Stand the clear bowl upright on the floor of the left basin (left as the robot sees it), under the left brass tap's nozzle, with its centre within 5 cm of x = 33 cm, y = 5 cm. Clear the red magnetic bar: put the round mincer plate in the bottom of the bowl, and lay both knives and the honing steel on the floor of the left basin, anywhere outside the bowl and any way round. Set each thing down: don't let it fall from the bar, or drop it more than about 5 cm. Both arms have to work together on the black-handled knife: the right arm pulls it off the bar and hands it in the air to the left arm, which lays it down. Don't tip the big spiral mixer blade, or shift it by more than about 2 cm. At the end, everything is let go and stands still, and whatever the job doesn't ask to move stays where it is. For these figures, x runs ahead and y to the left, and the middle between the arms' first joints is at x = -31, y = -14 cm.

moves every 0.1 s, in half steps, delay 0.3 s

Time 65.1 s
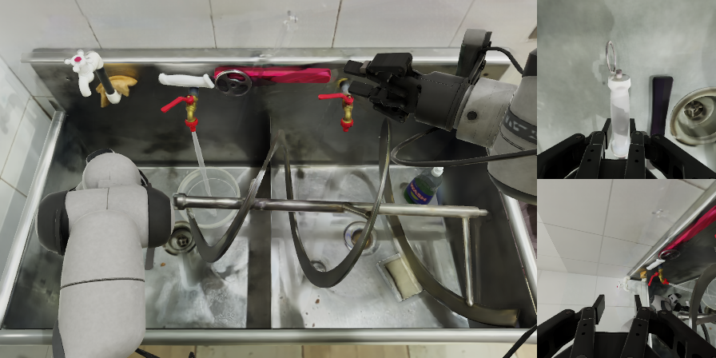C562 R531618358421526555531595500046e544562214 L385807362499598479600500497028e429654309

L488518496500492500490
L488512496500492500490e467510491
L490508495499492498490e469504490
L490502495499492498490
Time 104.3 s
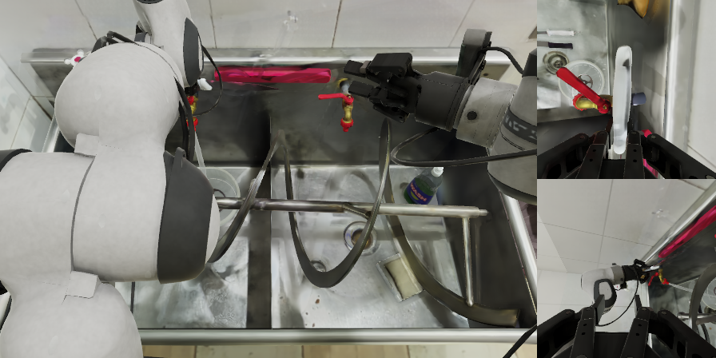C562 R531618358421526555531595500046e544562214 L453681410501595530502470595021e458578279

L458448400499532503490
L457460407499534503490
L452464411499536503490
L452466418500536504490
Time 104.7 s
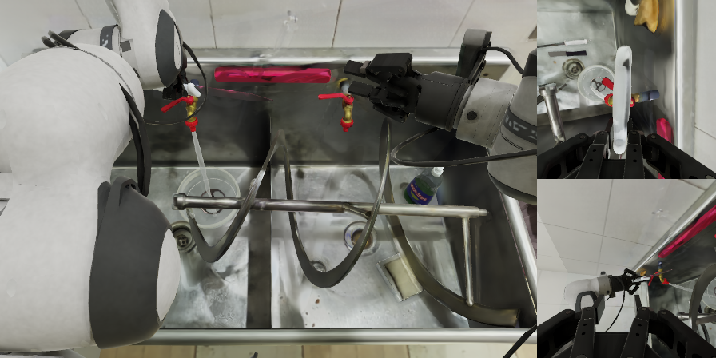C562 R531618358421526555531595500046e544562214 L449670395503597526512474596021e453568265

L446482424500538504490
L444498429501540504490
L448506441501536504490
L448524451503536503490
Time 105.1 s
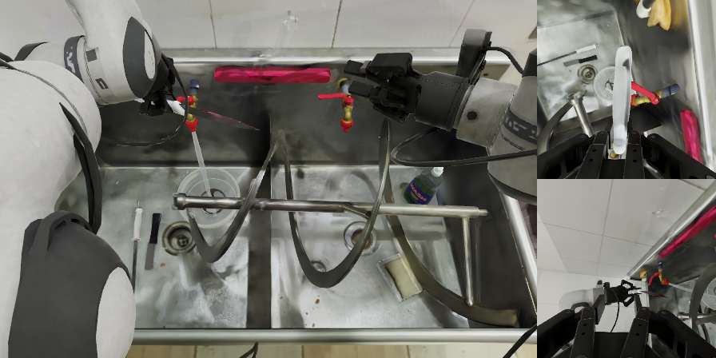C562 R531618358421526555531595500046e544562214 L443668381507598520528479594021e447564255

L449534459503536503490
L448544464505536502490
L446550469504536500490
L446552475506536500490
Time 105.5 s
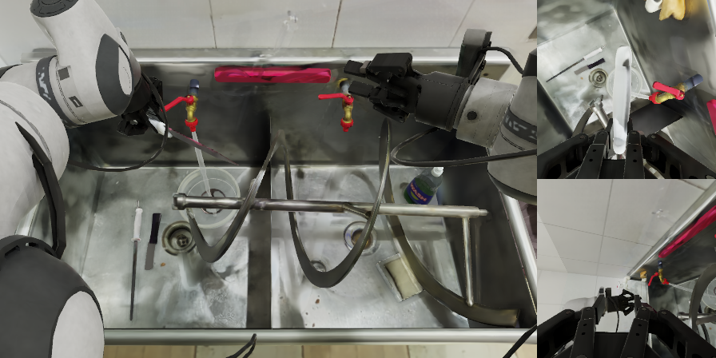C562 R531618358421526555531595500046e544562214 L436672370509599514546483587021e444563250

L444556481508536499490
L457538499511524500490
L454544502511524500490
L451548501511526502490
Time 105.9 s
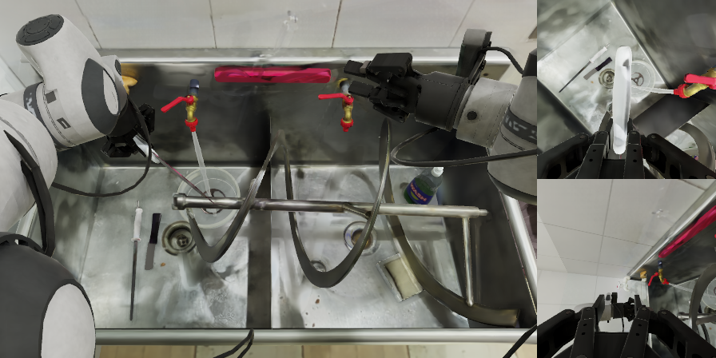C562 R531618358421526555531595500046e544562214 L430681360512599508562487577021e443563250

L443558496510530503490
L450544504510520503490
L446546503510522505490
L443550502510524505490
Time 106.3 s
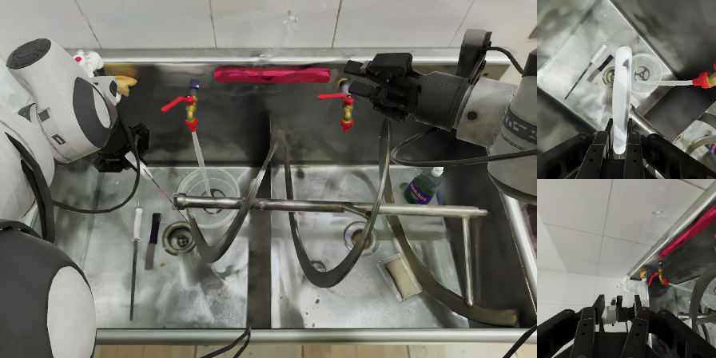C562 R531618358421526555531595500046e544562214 L425689355515599504573486567021e442563252

L438560495508530505490
L448546503508522505490
L445554506509520507490
L444560510509522507490
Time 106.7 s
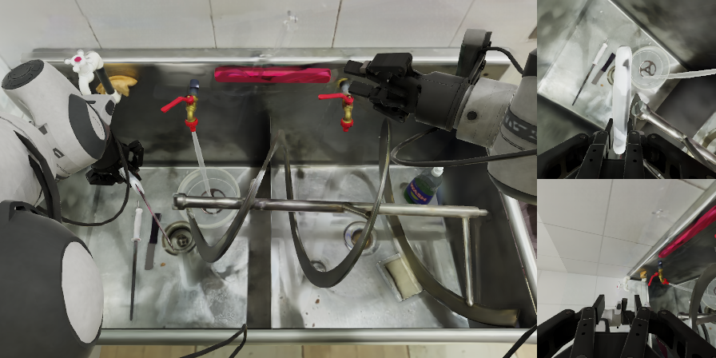C562 R531618358421526555531595500046e544562214 L420697350516599501581486557021e442564256

L439570508510526509490
L436582511509526512490
L436590518508524516490
L438594523509522518490
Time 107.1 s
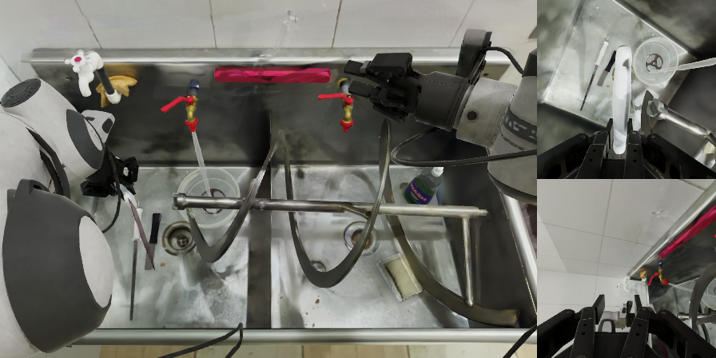C562 R531618358421526555531595500046e544562214 L414707345515599498589487544021e443567262

L450570527510516515490
L450570532510516515490
L447572535510516515490
L441580535511518517490
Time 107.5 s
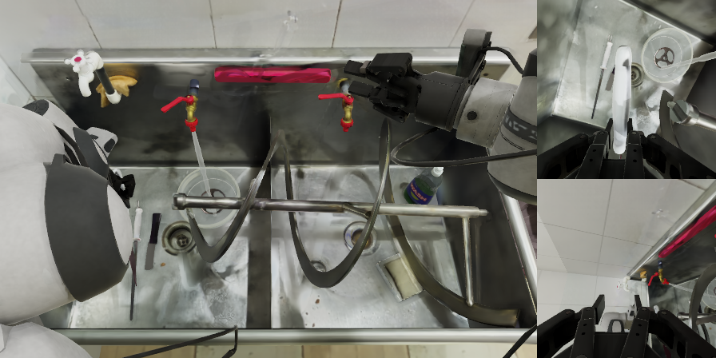C562 R531618358421526555531595500046e544562214 L408718343511599496594491534021e443571270

L447566535510514515490
L446572533508514516490
L445576536508516516490
L441584537509520518490
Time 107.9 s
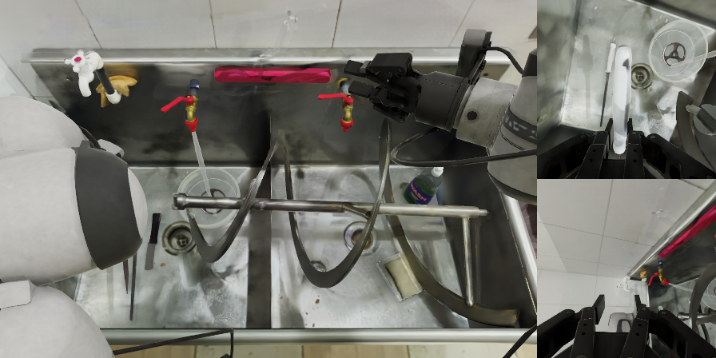C562 R531618358421526555531595500046e544562214 L404729342505600495597496526021e443576278

L449570536510514515490
L446574533510514515490
L444578534510516515490
L440586533509518518490
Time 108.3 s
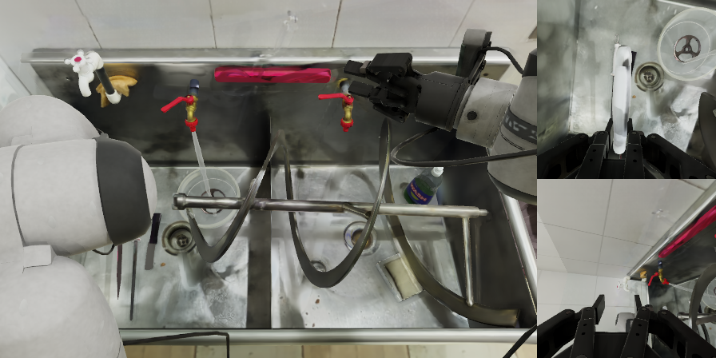C562 R531618358421526555531595500046e544562214 L399739342499600495598502517021e443583286

L448570532510514515490
L446574533508512516490
L443576536509512518490
L437584536510512520490
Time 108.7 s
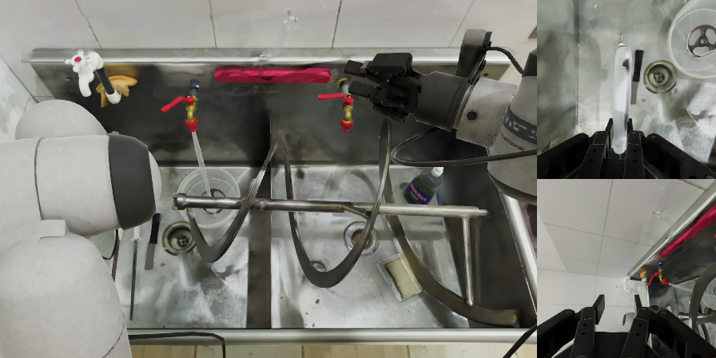C562 R531618358421526555531595500046e544562214 L394751342493600495599508508021e441592294

L445568536510510515490e475574541
L442574534508508516490
L439576536509506518490
L431582539510506520490
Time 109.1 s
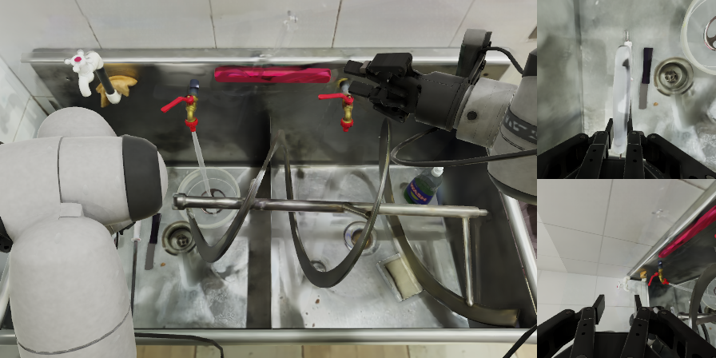C562 R531618358421526555531595500046e544562214 L389762342486599495599514503021e440601300

L441566537509504518490
L438572534509504518490
L432574536510502520490
L426582536511502524490
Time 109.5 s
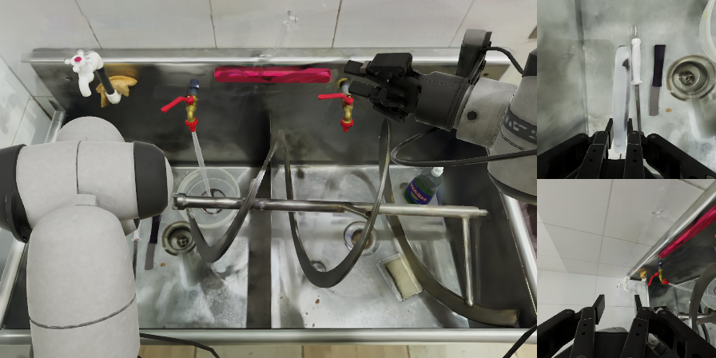C562 R531618358421526555531595500046e544562214 L384771343482598495598518501021e439611305

L436566535510500520490
L435572533510500522490
L434574535510500522490
L430578537511502524490
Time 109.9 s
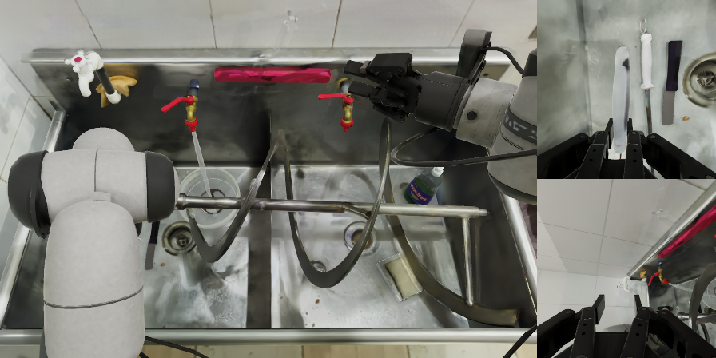C562 R531618358421526555531595500046e544562214 L378781343476597495597524499021e438622308

L443562536510502522490
L449560536510502520490
L456554536511502519490
L459550534511500517490
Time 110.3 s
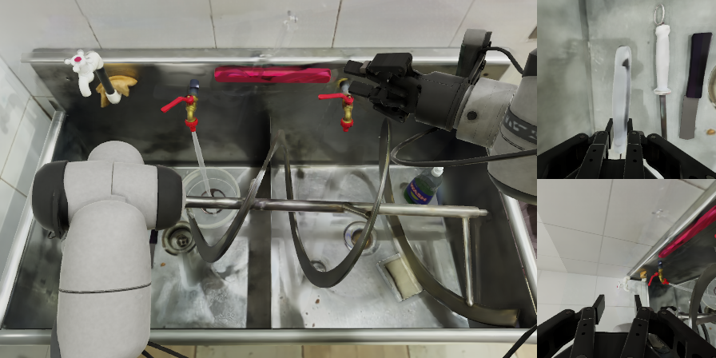C562 R531618358421526555531595500046e544562214 L372791344470595495595530499021e438634311

L461544532511500517490
L466532530512500515490
L472526528511500513490e502550495
L476522528511500511490
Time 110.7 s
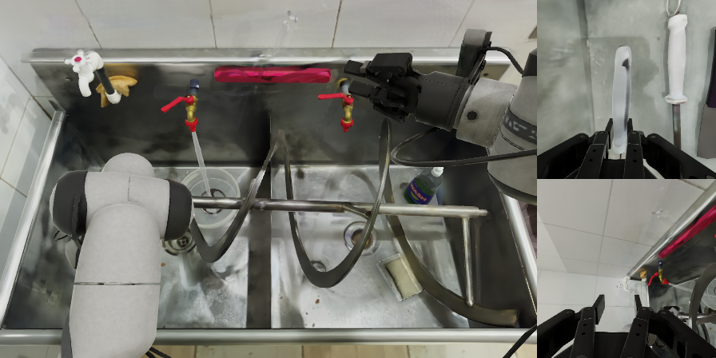C562 R531618358421526555531595500046e544562214 L368799345465594495594535498021e440645311

L476520528511502511490
L478518526511502511490
L479518525511502511490
L481518524510502509490
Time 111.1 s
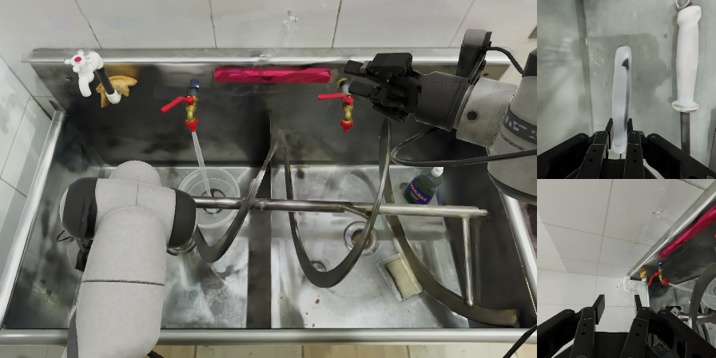C562 R531618358421526555531595500046e544562214 L365803345463593495593537499021e440651311

L481518524510502509490
L481512524510502509490
L483508523510502509490
L485504523509502507490
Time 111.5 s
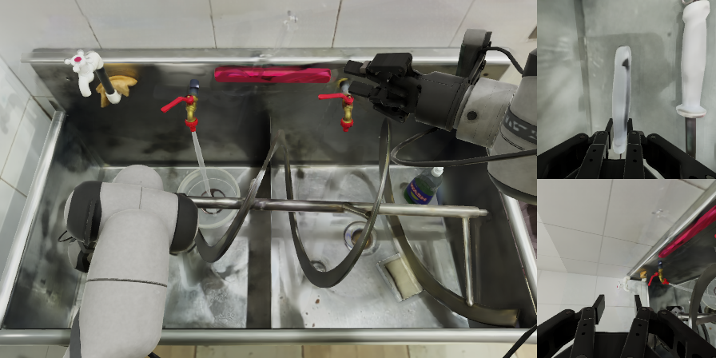C562 R531618358421526555531595500046e544562214 L365806345461592495592539499021e440654310

L487500522509502507490
L487500522509502507490
L487498522509502507490
L489500517508502505490
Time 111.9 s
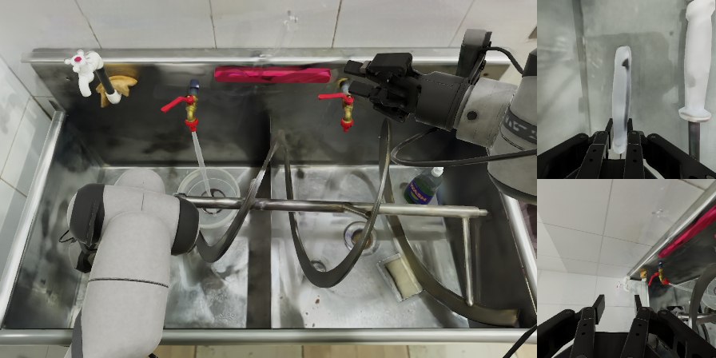C562 R531618358421526555531595500046e544562214 L364807346461592496592539499021e441656310

L493502511506502504490
L496502506
hold
hold
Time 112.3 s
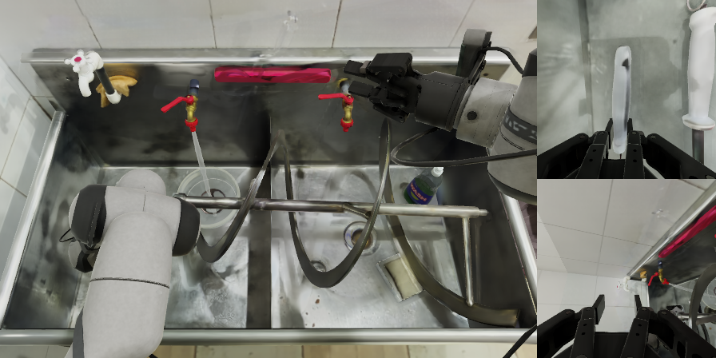C562 R531618358421526555531595500046e544562214 L363807348459591499591541500021e441657310

hold
hold
hold
L501500497500500500525
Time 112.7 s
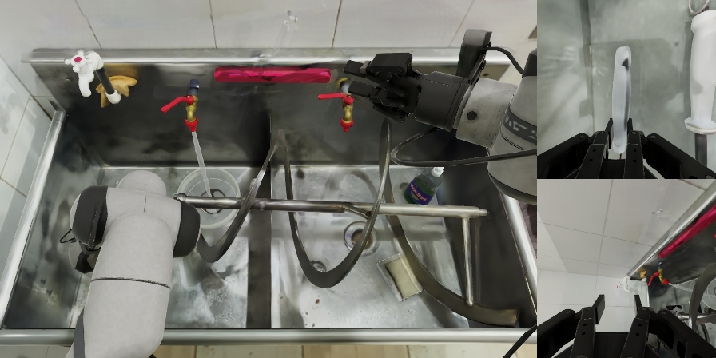C562 R531618358421526555531595500046e544562214 L362807348458591500591542500021e441658310

L501500497500500500525
L501500497500500500525
L501500497499500498516
L501500497499500498507
hold
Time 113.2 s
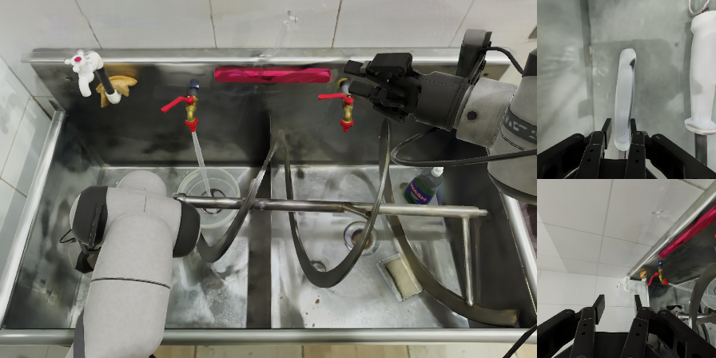C562 R531618358421526555531595500046e544562214 L362807349458591500591542500034e441658310

hold
hold
hold
hold
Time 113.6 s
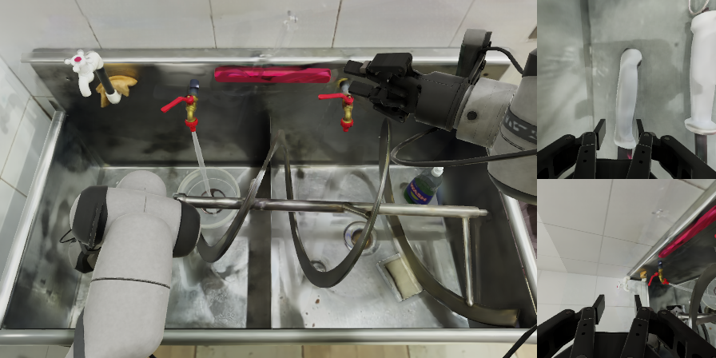C562 R531618358421526555531595500046e544562214 L362807349458591500591542500046e441658310

hold
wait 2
L504498499
L509490501
L513480501
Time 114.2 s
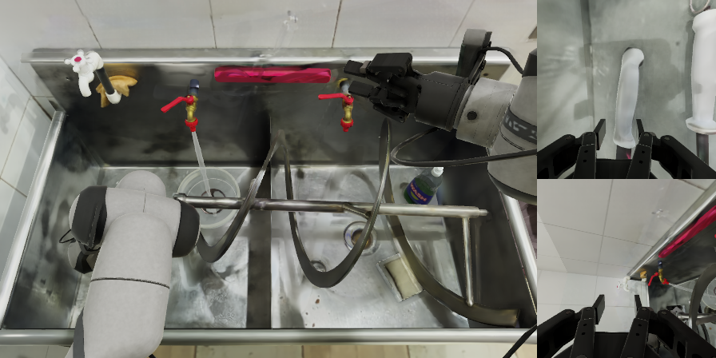C562 R531618358421526555531595500046e544562214 L362807348458591500591542500046e440658310

L524454502
L532430501
L547400500500500494500
L561378497500502489500
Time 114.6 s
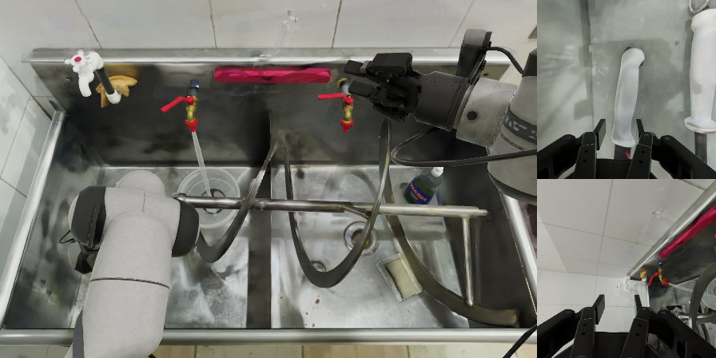C562 R531618358421526555531595500046e544562214 L363807348458591500591542500046e441656310

L572362492501502480500
L576350486502502471500
L581346482504502464500
L578342481504502460500
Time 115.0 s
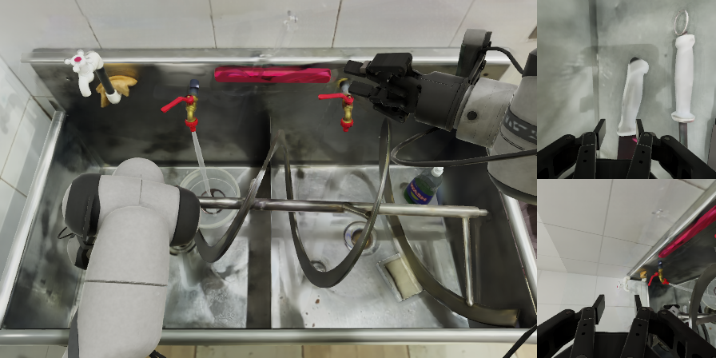C562 R531618358421526555531595500046e544562214 L367796350460592501592540501046e441645311

L578340479505504457500
L579342477503504456500
L577354473502504459500
L573368473501504463500
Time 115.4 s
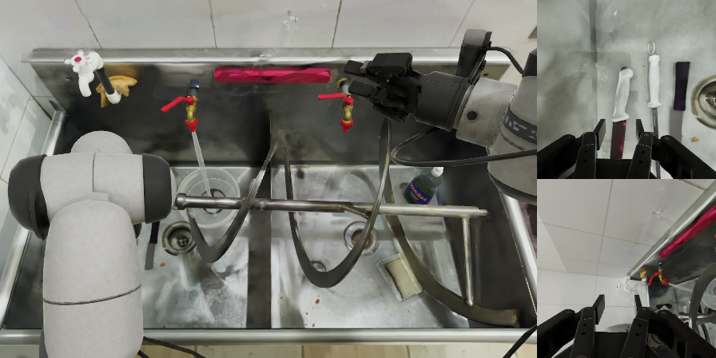C562 R531618358421526555531595500046e544562214 L377777352474596505597526501046e435620307

L562400472500502470500
L550430473498502477500
L535462474496502484500
L526486478495500491500
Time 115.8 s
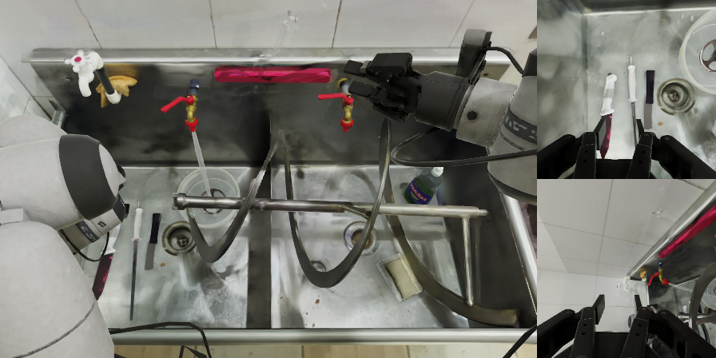C562 R531618358421526555531595500046e544562214 L386757352492599510600508501046e425599296

L518498480495500493500
L515504484493500494500e496496495
L512504487494500496500
L508502488494498496500
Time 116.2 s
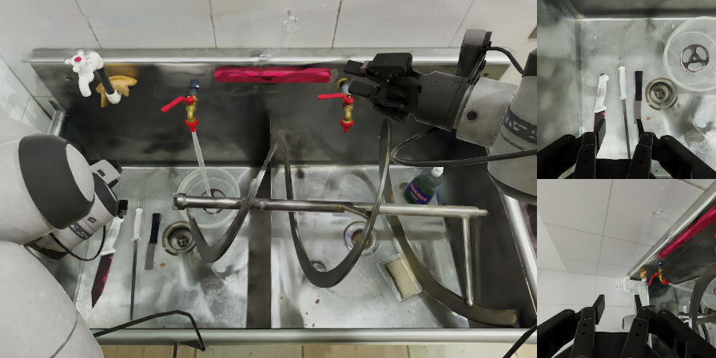C562 R531618358421526555531595500046e544562214 L389749351498599511600502500046e423591289

L505500490497496497500
L504498494
L503498497
hold
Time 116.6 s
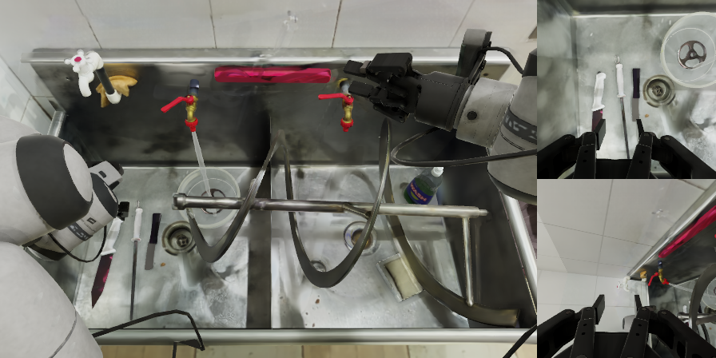C562 R531618358421526555531595500046e544562214 L391750349500600509600501499046e423591289

hold
hold
hold
hold
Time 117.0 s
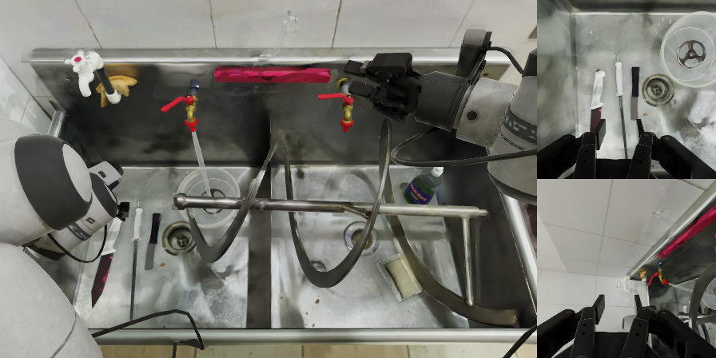C562 R531618358421526555531595500046e544562214 L391750349500600509600500500046e423590289

hold
hold
hold
hold
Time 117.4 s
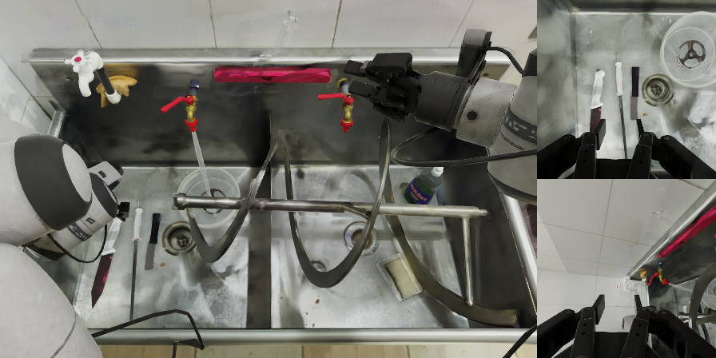C562 R531618358421526555531595500046e544562214 L391750349500600508600500500046e423590289

hold
hold
hold
hold
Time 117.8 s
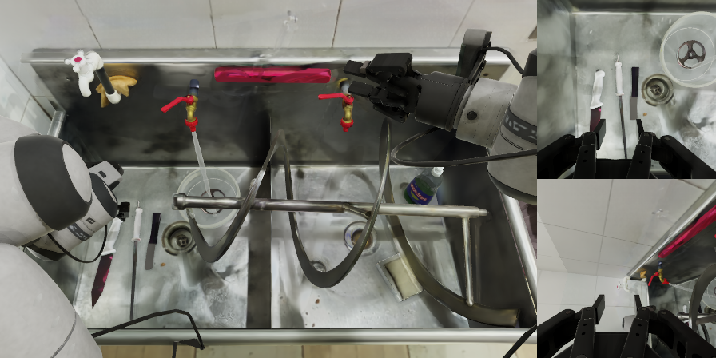C562 R531618358421526555531595500046e544562214 L391750349500600508600500500046e423590289

hold
hold
hold
hold
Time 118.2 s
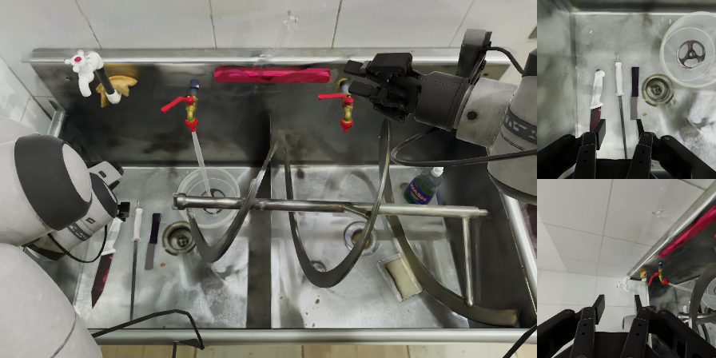C562 R531618358421526555531595500046e544562214 L391750349500600508600500500046e423590289

done
